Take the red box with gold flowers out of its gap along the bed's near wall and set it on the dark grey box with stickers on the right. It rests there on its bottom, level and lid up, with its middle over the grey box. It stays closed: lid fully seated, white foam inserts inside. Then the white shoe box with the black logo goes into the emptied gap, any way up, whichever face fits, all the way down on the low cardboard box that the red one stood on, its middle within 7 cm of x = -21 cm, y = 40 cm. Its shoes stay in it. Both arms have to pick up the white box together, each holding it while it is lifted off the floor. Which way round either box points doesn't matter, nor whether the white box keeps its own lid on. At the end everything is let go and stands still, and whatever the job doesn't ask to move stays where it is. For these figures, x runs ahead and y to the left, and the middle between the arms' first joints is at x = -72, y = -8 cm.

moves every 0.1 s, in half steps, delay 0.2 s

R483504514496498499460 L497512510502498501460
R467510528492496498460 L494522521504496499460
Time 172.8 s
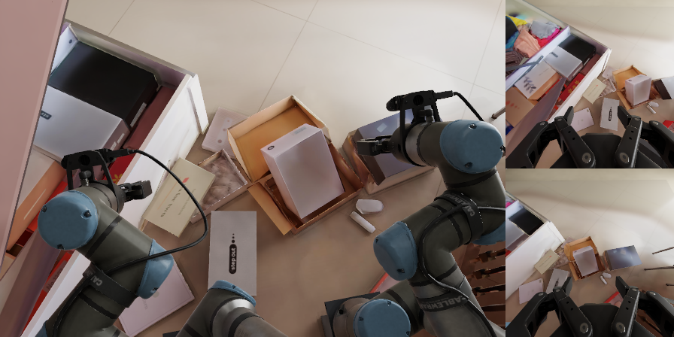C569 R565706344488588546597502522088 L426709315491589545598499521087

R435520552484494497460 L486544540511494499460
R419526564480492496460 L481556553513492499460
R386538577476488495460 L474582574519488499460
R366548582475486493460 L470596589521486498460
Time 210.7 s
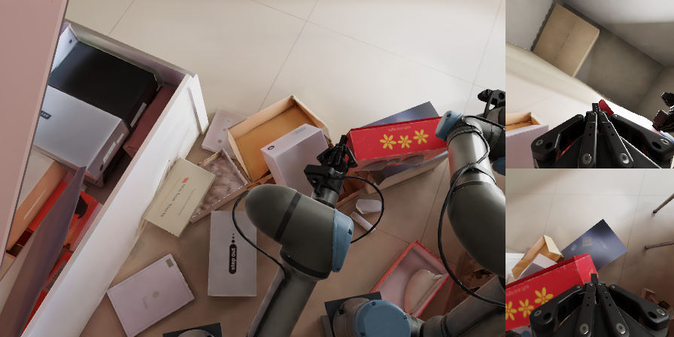C569 R648788388480594527595525483000 L566785383535497594578446469000

R524510495 L543512494498508499500
R523510494499504504500 L543512496498508499500
R523510494 L543510494498508499500
R514506496 L533506495498506499500
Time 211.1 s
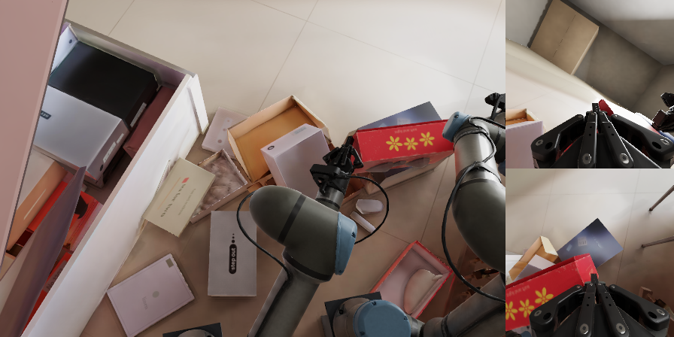C569 R653791386480594527595526480000 L571787383537498593577445468000

R513508498498502501500 L533508493498506499500
R514510496 L535510494496506499500
R523514494497504503500 L543514496496506499500
R523514494497504503500 L543514494496506499500
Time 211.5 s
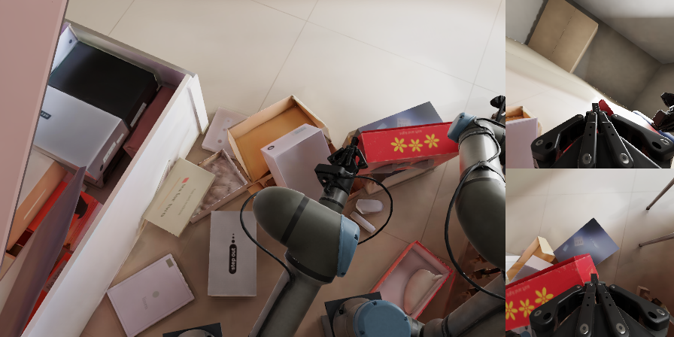C569 R657792385481594527594525479000 L575788383539499592576445467000

R522514496 L543514496496506499500
R520514495498504501500 L542514493496508499500
R523514494 L543514494496508499500
R523514494497504503500 L542514493498508499500
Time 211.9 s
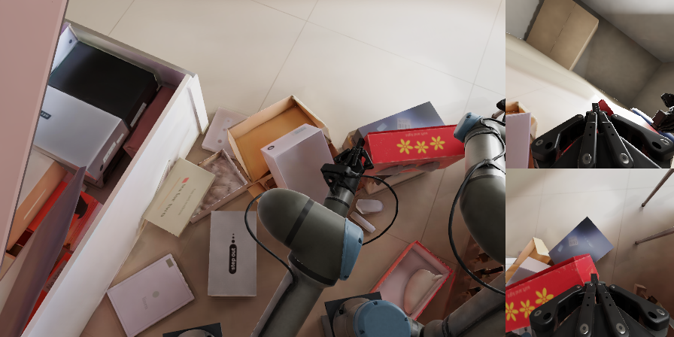C569 R663795384481595526594525476000 L581791383541501591575443467000

R513508498 L535508494
R509510498 L529508494498504499500
R509510498 L531508492
R513514498499502504500 L533512493496506499500
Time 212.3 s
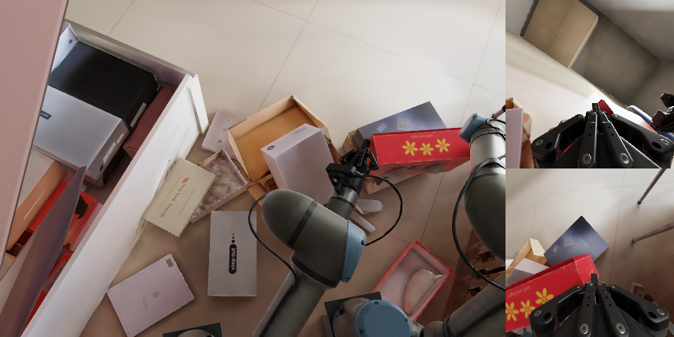C569 R667797383481595525593526473000 L585793384542502591575443467000

R511510499 L531512492496506499500
R508510500 L529510492496506499500
R506508500498500501500 L527508493
R504508499 L527508493
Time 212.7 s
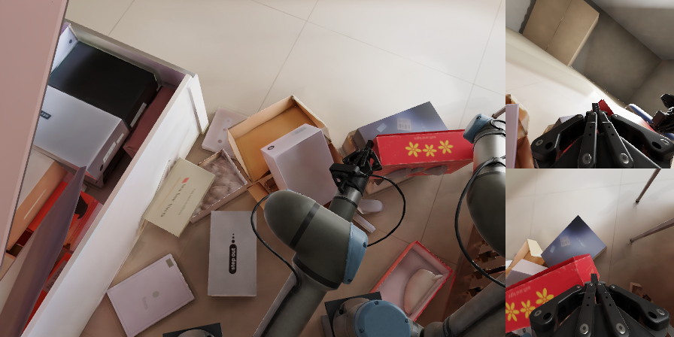C569 R670799382481595524592526472000 L588795384543504590574442467000

R504508499 L525508493498504499500
R504508501499500504500 L525506493
R502506501 L523504492
R502504501 L523502494498504499500
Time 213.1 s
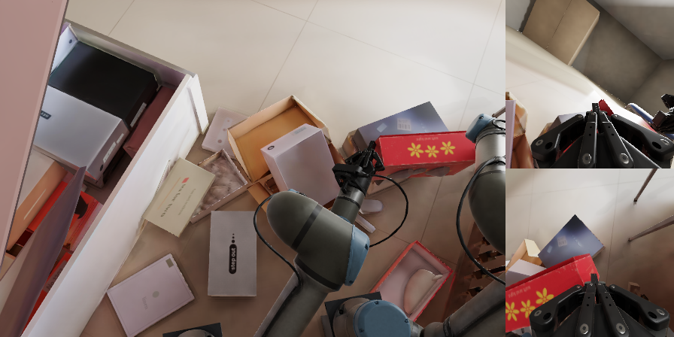C569 R672801382481595523592525471000 L590797384543505590574441468000

R500506500 L521504493
R499506502499502502500 L521504492
R499504502 L519500491
R498502501 L519502491498506499500
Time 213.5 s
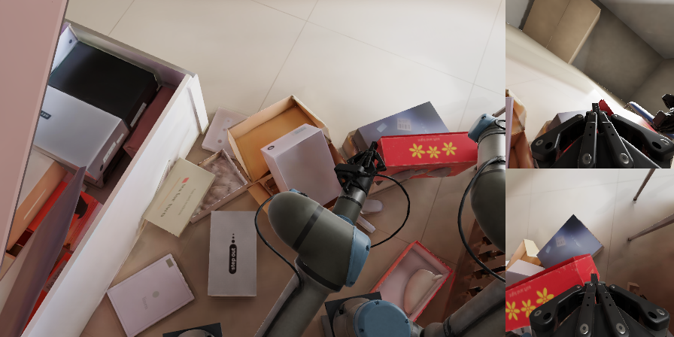C569 R674802382480595523592526471000 L592798384544506590574441468000

R498504499 L519502493
R498502499 L519502493
R498504501 L519498493
R498502501499500504500 L519500493
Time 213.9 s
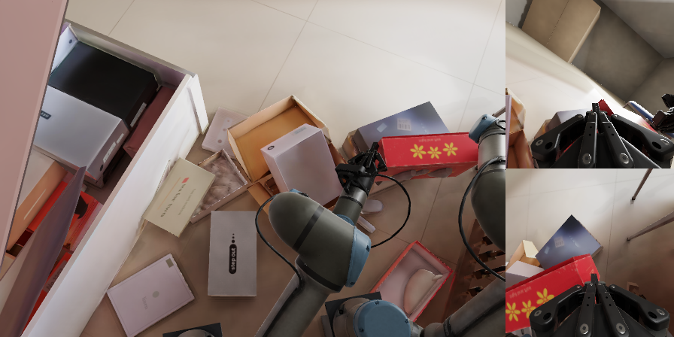C569 R675802381481595523592526470000 L593799384544507589574441468000

R498504501 L519502493
R498502501 L517502492
R498504501 L517502492
R498502501 L517502492
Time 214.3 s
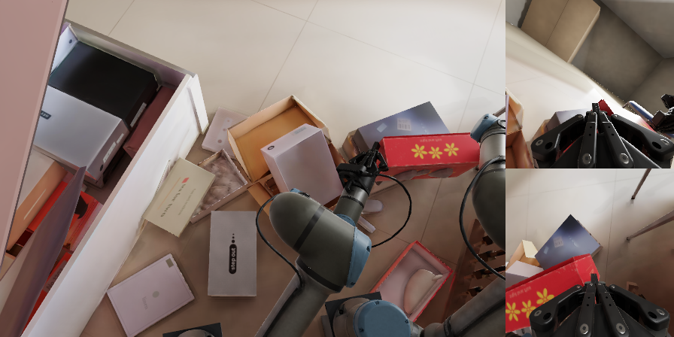C569 R676803381480595522592526469000 L594799384545507589574441468000

R498504501 L519502493499504498500
R498502501 L517502492
R495502503 L517502492
R493500502 L515500492
